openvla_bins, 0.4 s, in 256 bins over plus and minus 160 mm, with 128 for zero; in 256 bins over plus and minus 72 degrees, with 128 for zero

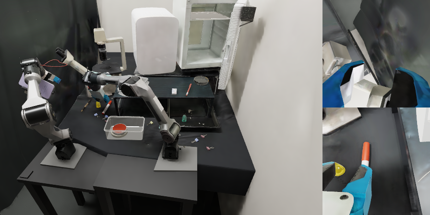R -372 -45 1294, 1 29 96, 98 17 -6, 42. L -620 -170 1163, -28 6 96, -86 -45 -23, 43. Camera 786, 1 -81 -58

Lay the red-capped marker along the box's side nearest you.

135 147 148 126 132 125 79 128 128 128 128 128 128 79
